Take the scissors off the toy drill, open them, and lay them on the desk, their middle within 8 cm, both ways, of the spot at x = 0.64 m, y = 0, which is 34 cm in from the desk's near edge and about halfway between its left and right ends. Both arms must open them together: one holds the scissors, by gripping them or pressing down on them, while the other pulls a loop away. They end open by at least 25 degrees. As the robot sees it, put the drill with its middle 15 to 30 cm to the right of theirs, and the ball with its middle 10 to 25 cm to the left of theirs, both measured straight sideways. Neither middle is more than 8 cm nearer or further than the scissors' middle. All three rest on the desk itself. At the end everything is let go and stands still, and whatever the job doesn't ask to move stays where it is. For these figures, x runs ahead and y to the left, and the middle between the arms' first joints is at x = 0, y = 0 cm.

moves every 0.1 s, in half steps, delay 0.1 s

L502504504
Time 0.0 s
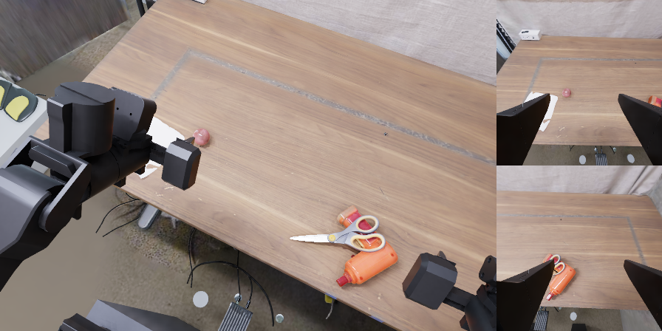C564 R583626271530565569592499460087 L472619326534562570591499458085

L503514516495498503500
L507528534487498506500
L510544550483496510500
L512558560479496512500
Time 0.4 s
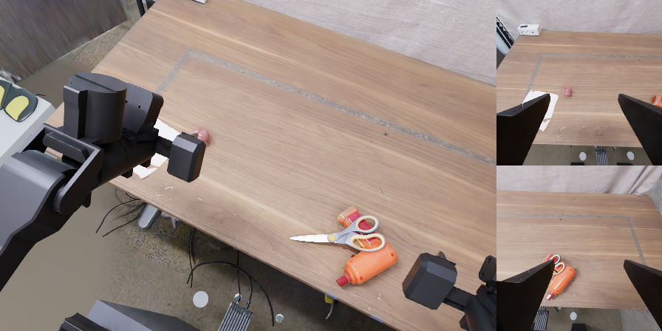C564 R583626271530565569592499460087 L473625332530569566591499459085

L509574568475494514500
L507586574471496513500
L505600573469494514500
L502608567471494513500
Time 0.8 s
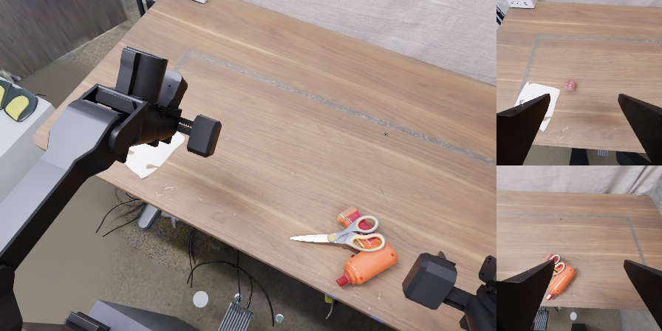C564 R583626271530565569592499460087 L474642346520583552593501463085

L500612562471494513500
L497610552472496511500
L493602543476496509500
L493588532479496507500
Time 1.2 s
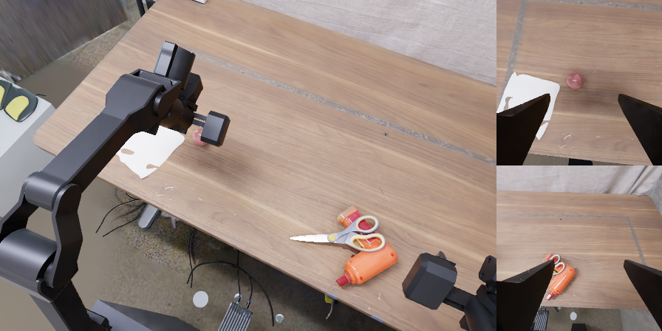C564 R583626271530565569592499460087 L473665357512593536594501466085

L495568522485498507500
L496540511491498504500
L498514505
hold
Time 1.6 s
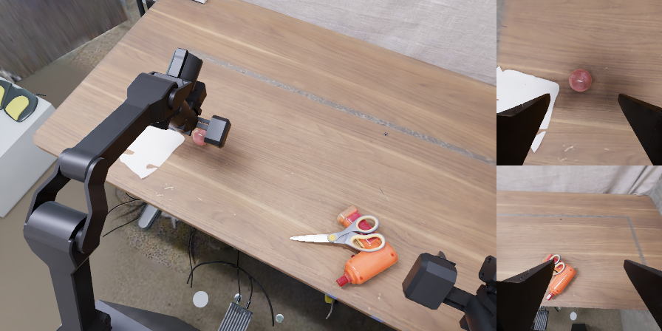C564 R583626271530565569592499460087 L473674359509595529594501467085

hold
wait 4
L501512506498500501500
L502520510496500502500
L503526512495500503500
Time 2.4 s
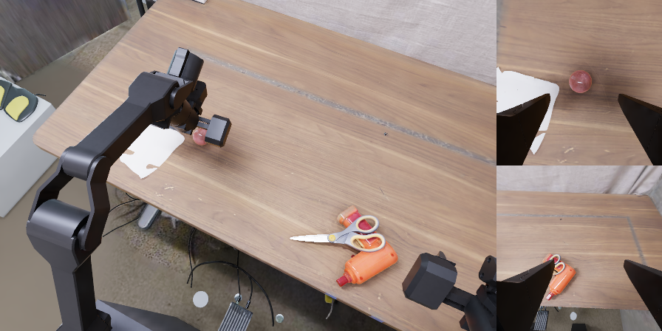C564 R583626271530565569592499460087 L473675360508596528594501467085

L503522512
L501522513496500502500
L501524513495500503500
L501526513
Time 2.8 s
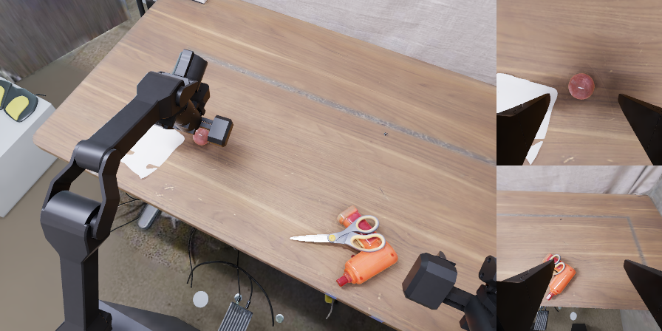C564 R583626271530565569592499460087 L473681363507597524594501467085

L503522512496500502500
L502524510
L502526510
L500530509
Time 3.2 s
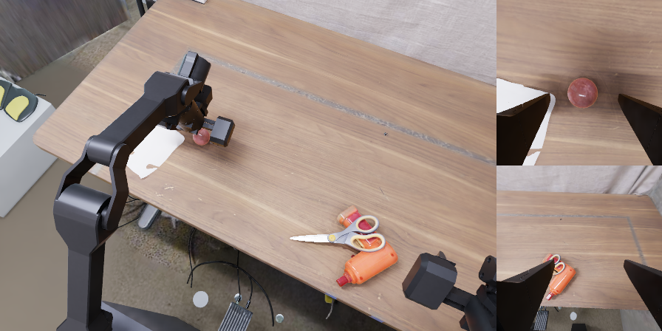C564 R583626271530565569592499460087 L474686365506597523594502467085

L502526508
L502514504
L501508502
L501506502
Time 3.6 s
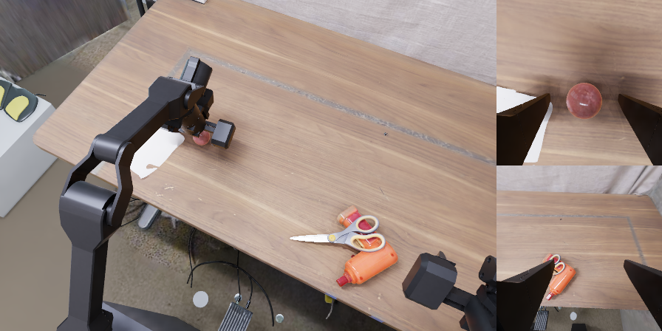C564 R583626271530565569592499460087 L474690366506597522594502467085

L501504502500500500460
L500502500500500500460
L500500500500500500460
L500502500500500500481
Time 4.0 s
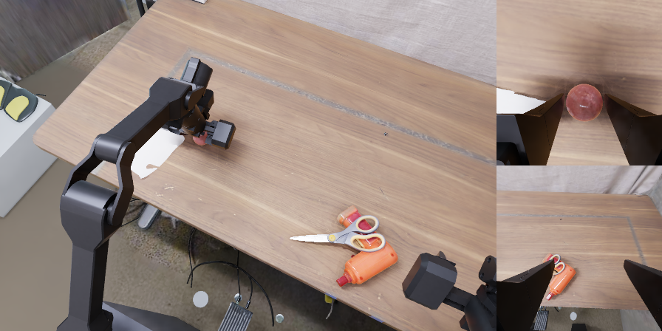C564 R583626271530565569592499460087 L474691366506597522594502467042

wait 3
L499492498
L501484497
L499470498
L499460498
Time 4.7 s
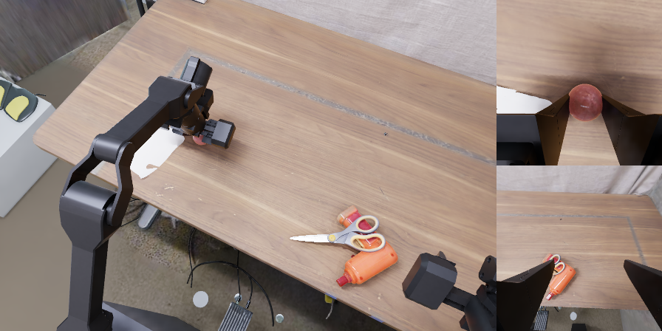C564 R583626271530565569592499460087 L474688365506597522594502467033

L498456496
L500456496
L499474498
L500490500
